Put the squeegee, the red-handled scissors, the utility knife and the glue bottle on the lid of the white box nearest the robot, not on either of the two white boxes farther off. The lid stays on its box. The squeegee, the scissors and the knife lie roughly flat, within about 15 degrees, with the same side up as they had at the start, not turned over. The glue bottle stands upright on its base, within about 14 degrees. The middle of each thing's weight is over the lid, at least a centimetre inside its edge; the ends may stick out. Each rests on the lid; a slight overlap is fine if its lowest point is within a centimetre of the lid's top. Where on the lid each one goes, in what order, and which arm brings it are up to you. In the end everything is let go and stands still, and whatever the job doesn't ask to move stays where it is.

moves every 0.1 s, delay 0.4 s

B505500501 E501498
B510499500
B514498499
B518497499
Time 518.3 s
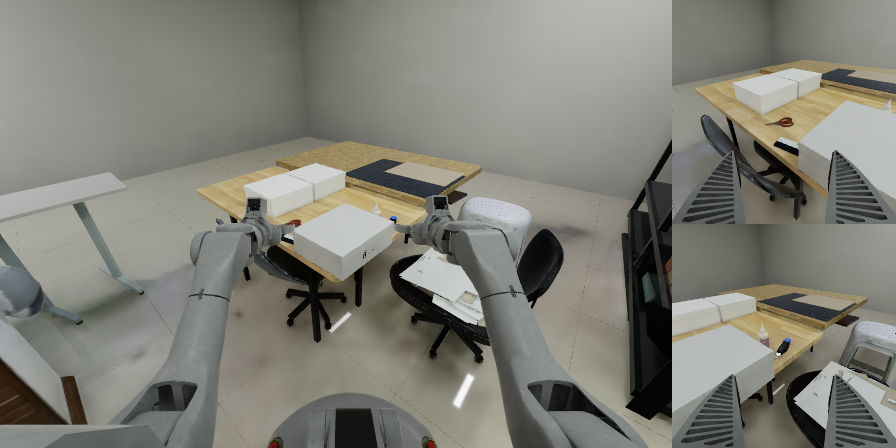C529 R562611439498544590600501502119e554590282 L448610440498543590600501501119e439590283 E500530

B520497499
B521496499
B522496498
B522495498
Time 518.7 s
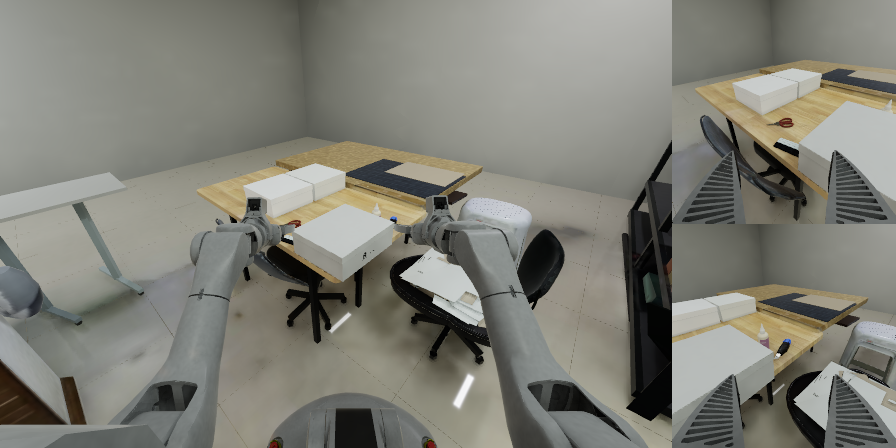C529 R562611440498544590600501502119e554590283 L448610441498543590600501501119e439590283 E500530

B522495498
B521495498
B521495498
B521495498
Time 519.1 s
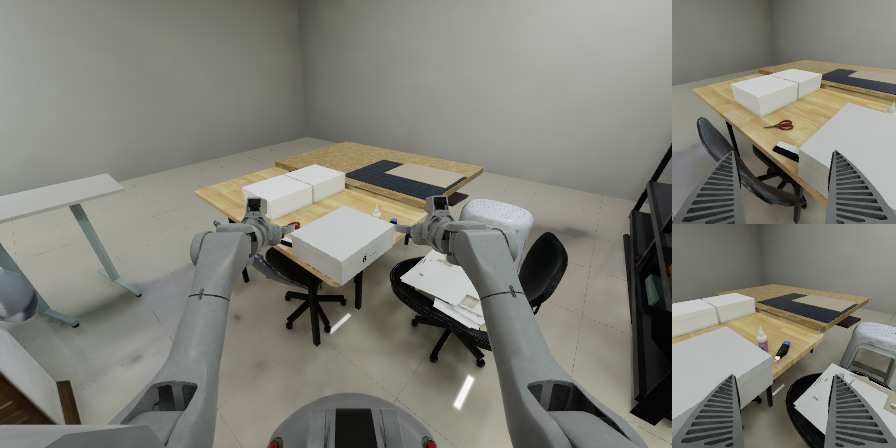C530 R560612440499544590600501501119e551591283 L446611442499543590600501500119e436591284 E500530

B521495498
B522495498
B522495498
B522495498
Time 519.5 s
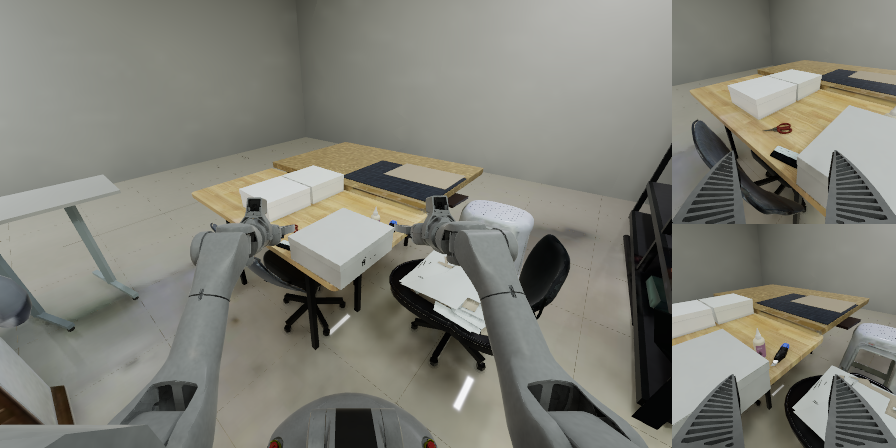C531 R560617439499544590600501501119e551595282 L446616441499543590600501500119e435595284 E500530

B521495499
B521495499
B521495498
B521495498
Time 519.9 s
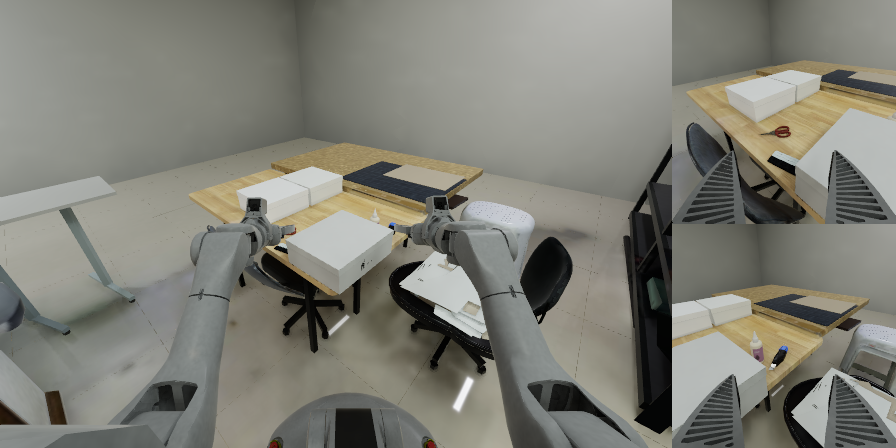C530 R559608437499544590600501501119e550587281 L445607440499543590600501500119e434586282 E500530

B521495498
B522495498
B522496498
B522496498
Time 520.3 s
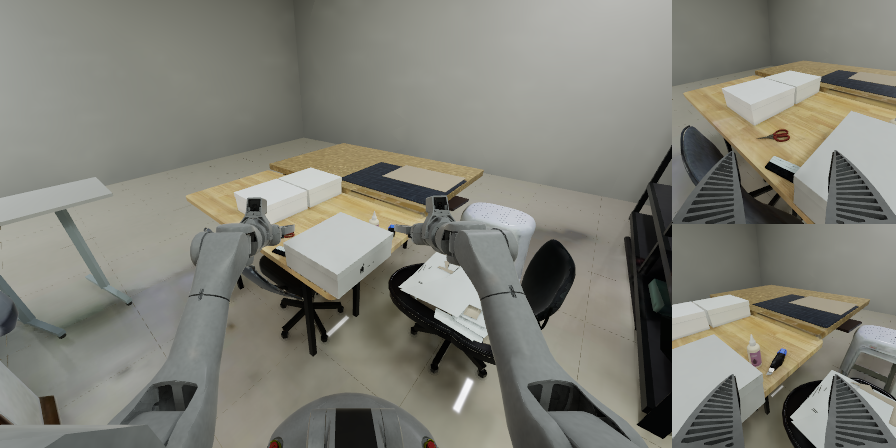C530 R561614441498544590600501502119e554593284 L447613442498543590600501502119e438592284 E500530

B522496498
B521495498
B521495498
B521495498
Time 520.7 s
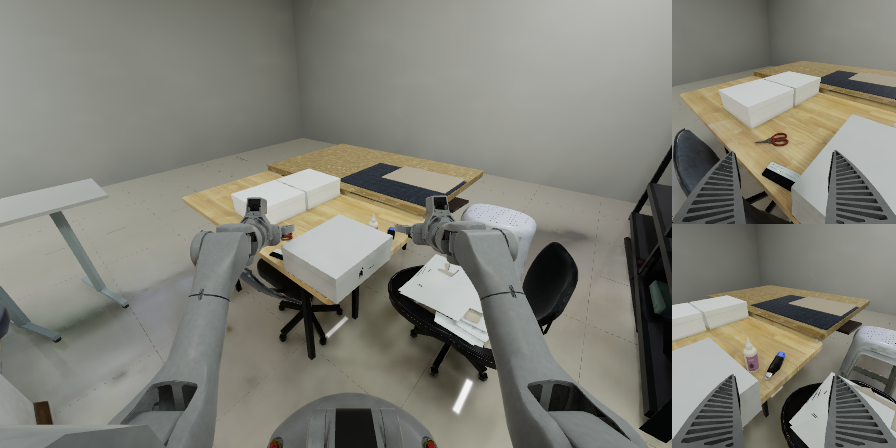C529 R561612443499544590600501501119e552590286 L447610445499543590600501500119e436590287 E500530

B521495498
B521495498
B522495498
B522495498
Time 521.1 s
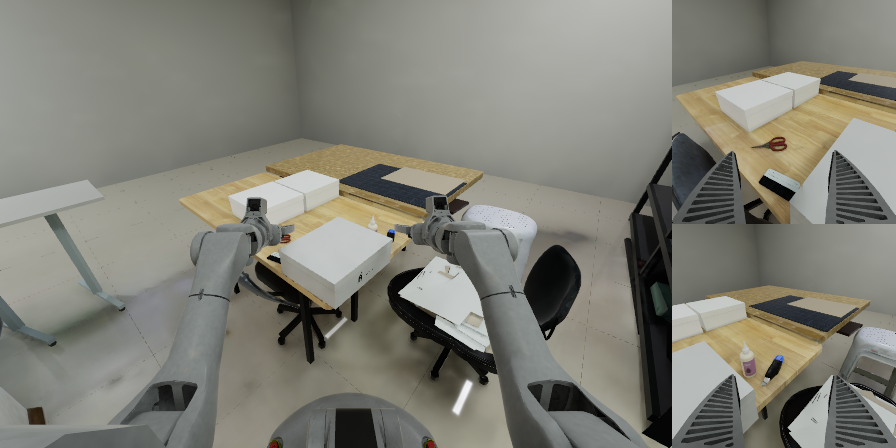C530 R561613439499544590600501500119e552592282 L448612441500543590600501500119e436592284 E500530

B522495498
B522495498
B521495498
B521495498
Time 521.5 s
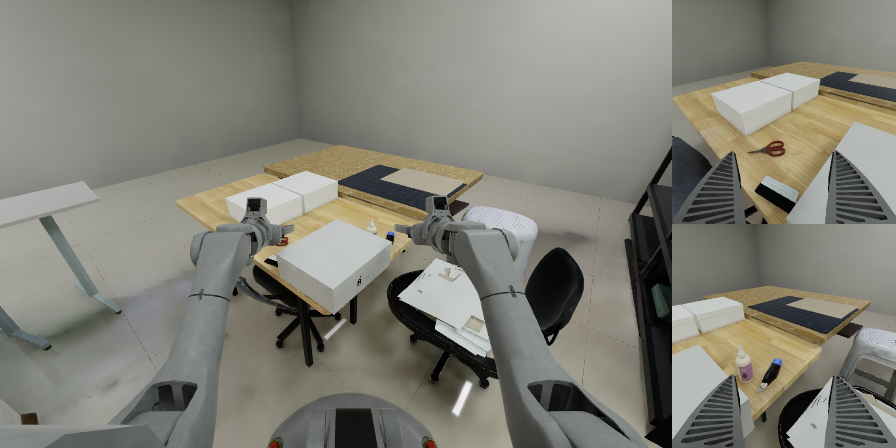C530 R563613441499544590600501501119e555592284 L449612443499543590600501501119e439591286 E500530

B521495499
B521496499
B521496498
B521496498
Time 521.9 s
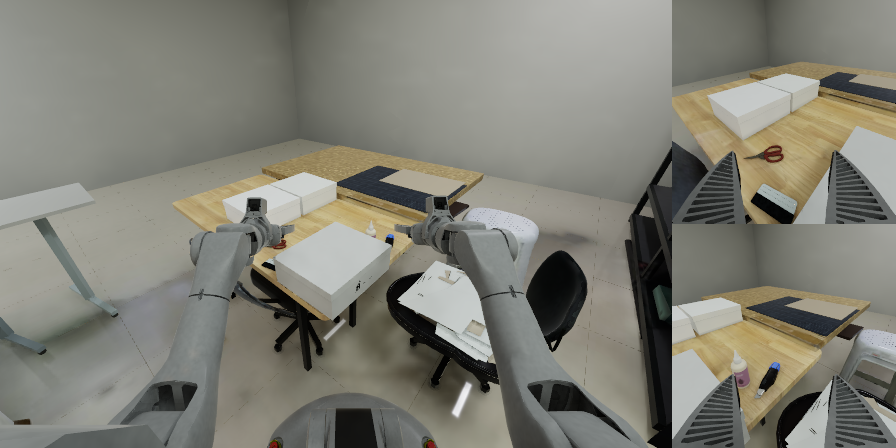C529 R561609441499544590600501501119e552588284 L447608443499543590600501500119e436588286 E500530

B521495498
B522495498
B522495498
B522495498
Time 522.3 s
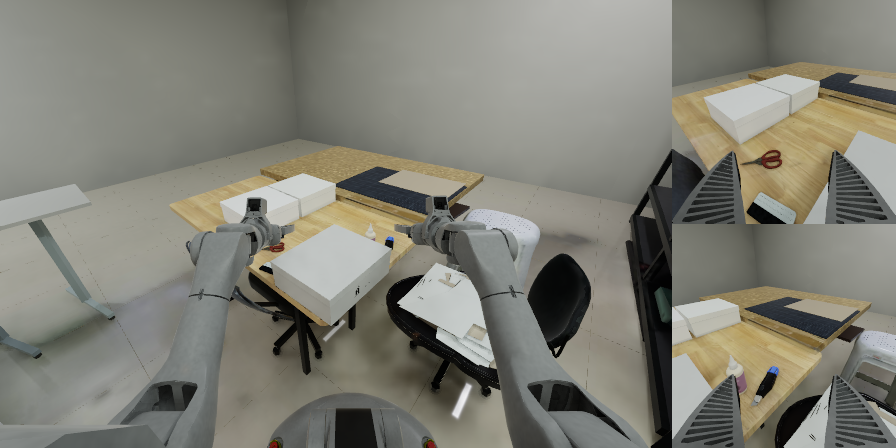C530 R561614440498544590600501502119e554593283 L447613441498543590600501501119e438593284 E500530

B522495498
B521495498
B521495498
B521495498
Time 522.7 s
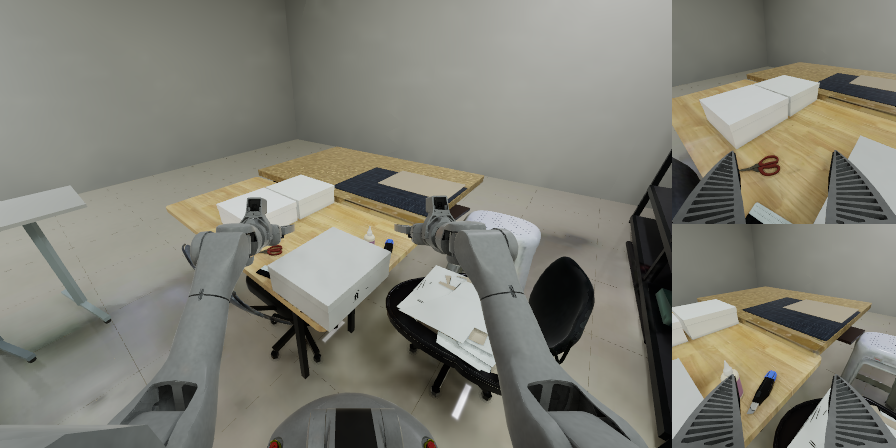C530 R561615442499544590600501501119e552594285 L447614445499543590600501500119e436594287 E500530

B521495498
B522495498
B522495498
B522495498
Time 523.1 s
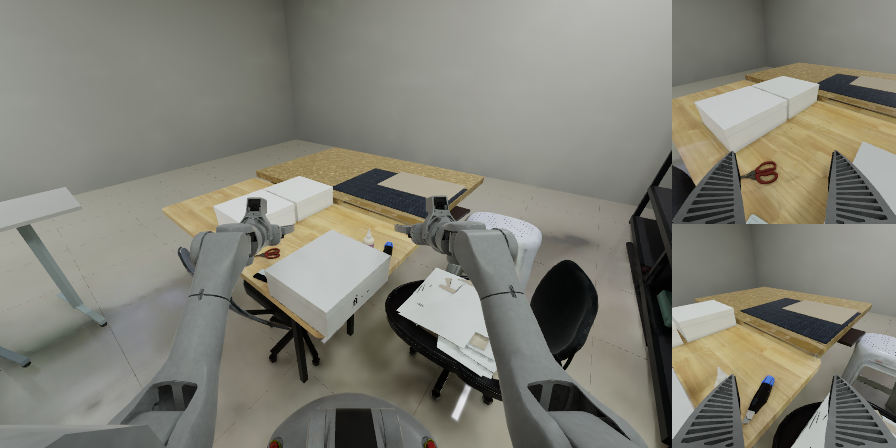C530 R561612441499544590600501501119e552590284 L447611444499543590600501500119e436590286 E500530

B522496498
B521496498
B521496498
B521495498
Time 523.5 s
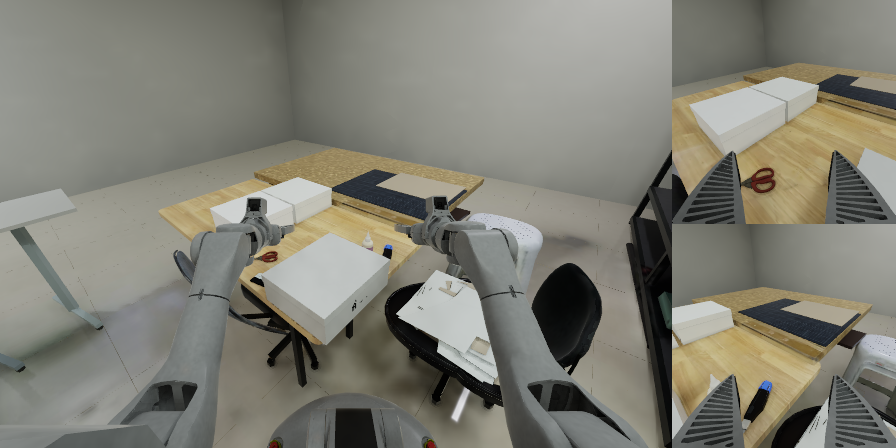C530 R561613440499544590600501501119e553592283 L447612442499543590600501501119e437591284 E500530

B521495499
B521495499
B522495498
B522495498
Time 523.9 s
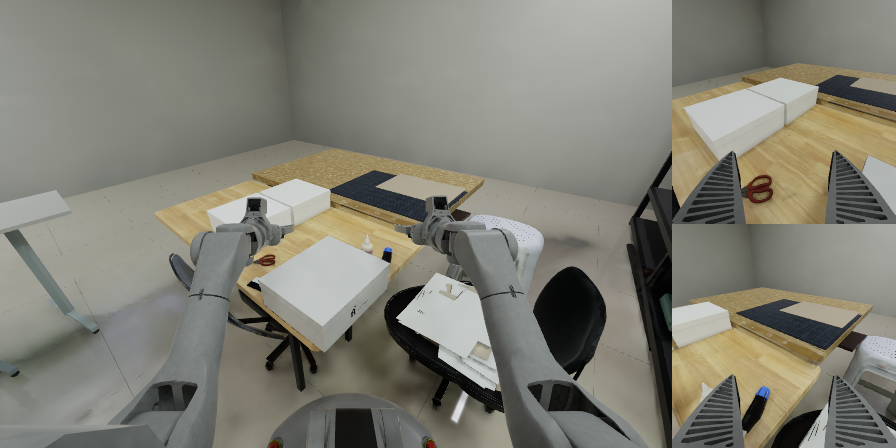C530 R561613440499544590600501500119e551592283 L447612442500543590600501500119e436591285 E500530

B522495498
B522495498
B521495498
B521495498
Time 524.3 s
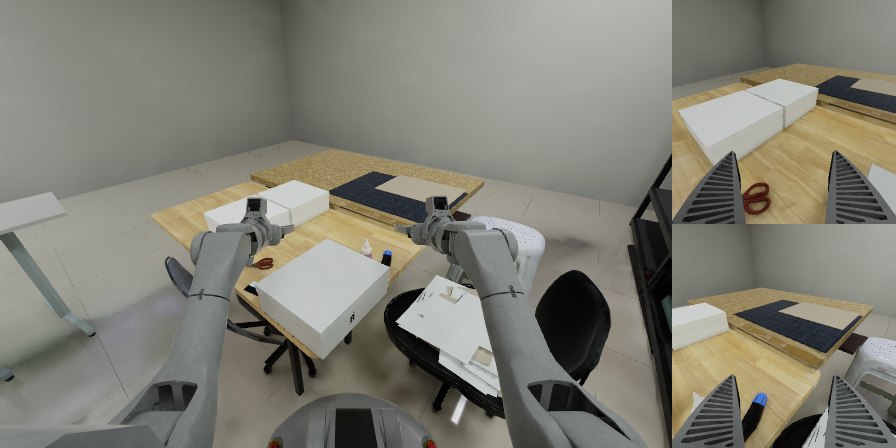C529 R559607440499544590600501500119e549585283 L445605442500543590600501500119e433585285 E500530

B521495498
B521496498
B522496498
B522496498
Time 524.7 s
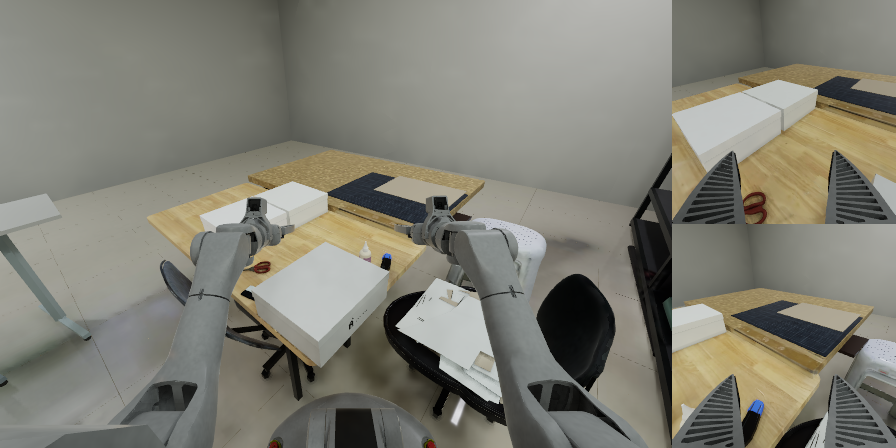C531 R563618436498544590600501501119e554597279 L449617438499543590600501501119e439597280 E500530

B522495498
B522495498
B521495498
B521495498
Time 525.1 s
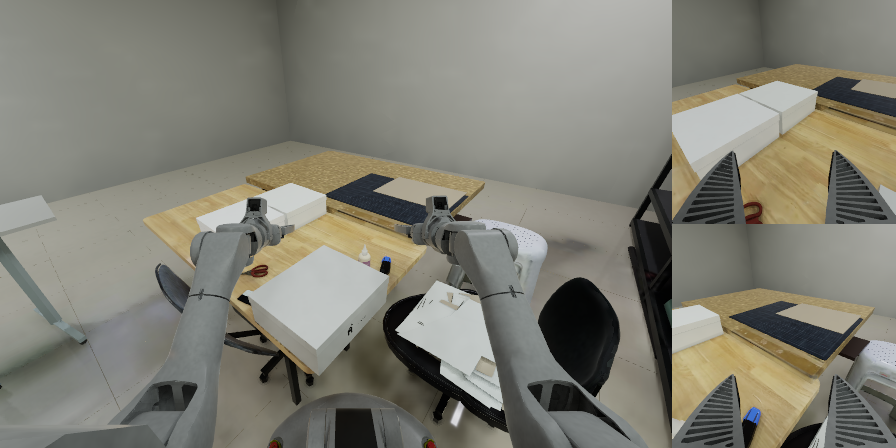C529 R564612442498544590600501501119e555590285 L450610443499543590600501501119e440590286 E500530

B521495498
B521495499
B521495499
B522495498
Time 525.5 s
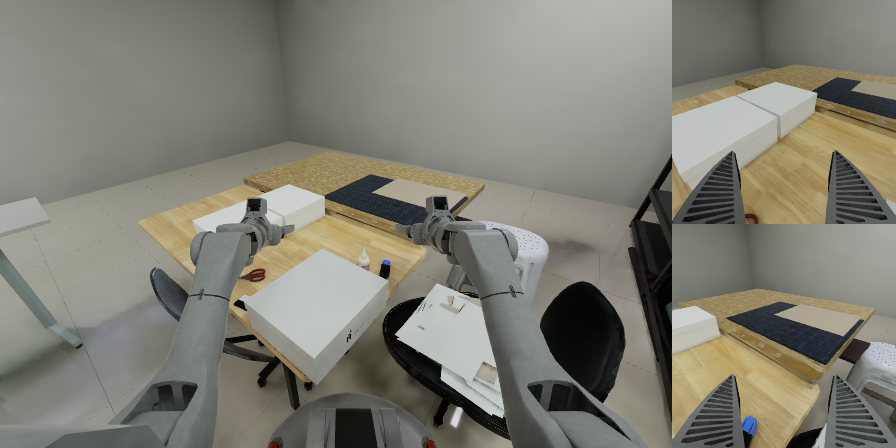C531 R561616438500544590600501500119e550595281 L447615441500543590600501499119e435594284 E500530

B522495498
B522495498
B522496498
B521496498
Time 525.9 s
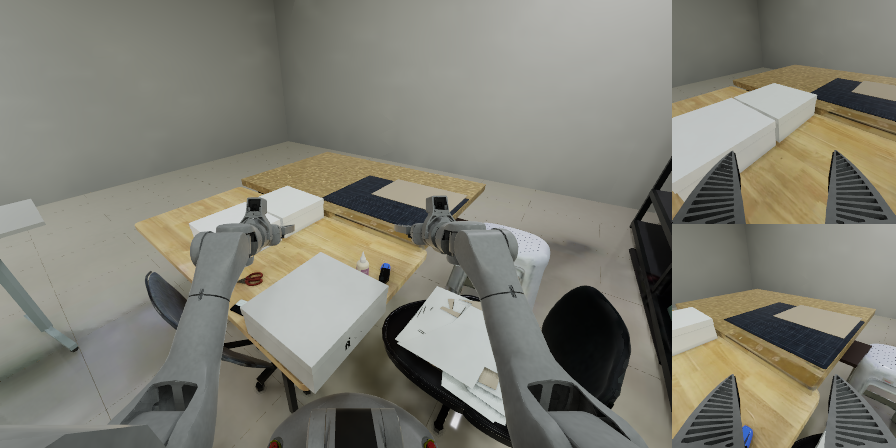C530 R560612440498544590600501502119e553591283 L446611442498543590600501501119e437591284 E500530

B521496498
B516496499
B511497499
B507497499
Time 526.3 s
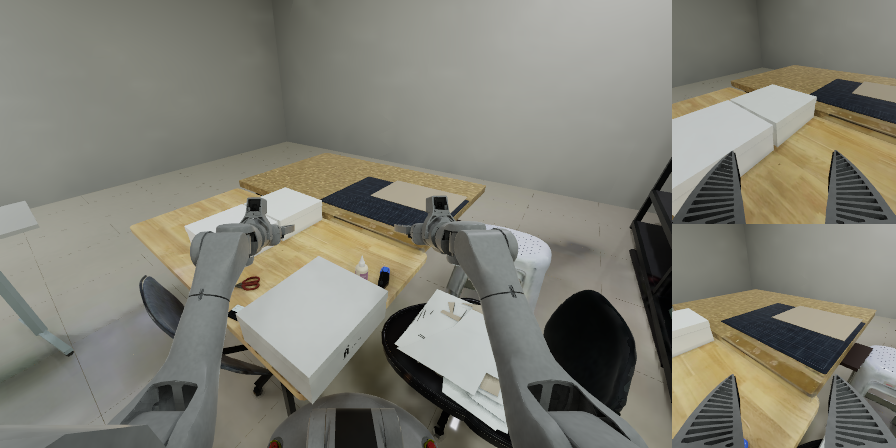C530 R562616439498544590600501501119e554594282 L448615441499543590600501501119e438594283 E500530

hold
hold
hold
hold
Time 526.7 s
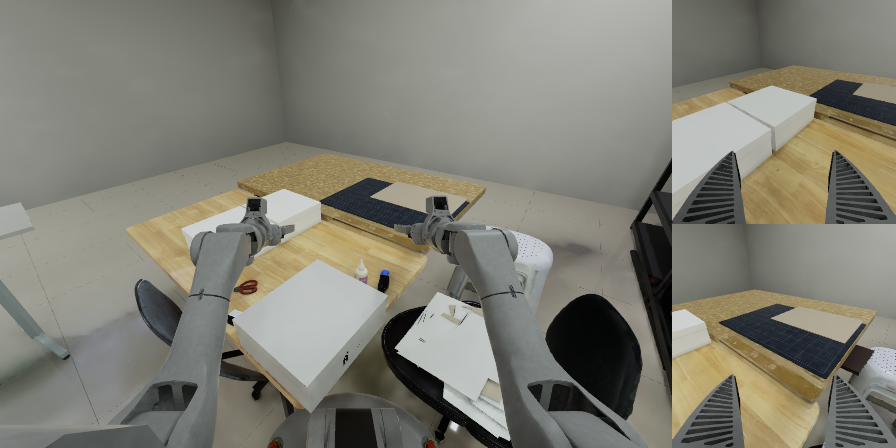C530 R563613441499544590600501501119e553592284 L449612444499543590600501500119e438592286 E500530

hold
R488500494495495497493 L495506495496502501500
R477502489490491493493 L490514490491504503500
R475500487488489491491 L486517487489505504492
R477500487489488492494 L486516487489506504492
R478499487489487492490 L486518486489506503493
R477500486489487493493 L485519486488506503500
